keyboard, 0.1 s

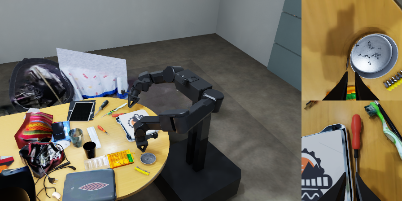R -154 1203 1683, -37 85 -37, -32 26 91, 15. L -47 1225 1250, 13 99 -3, 23 -6 -97, 12. Base. Camera 1272, 0 56 83, 100 0 0

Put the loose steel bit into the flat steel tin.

L> a3 r1 w4 e2
